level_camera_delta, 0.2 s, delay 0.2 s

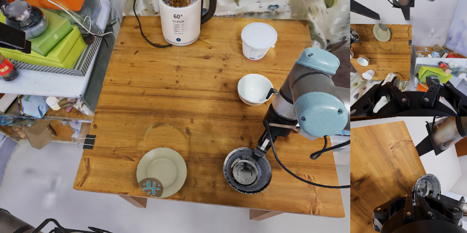R 193 691 226, -25 91 -34, -53 -42 -73, 9. L -336 331 326, 6 88 47, -100 1 10, 87. Camera 758, -6 89 46, 100 6 0

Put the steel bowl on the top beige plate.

R352459506500500500491
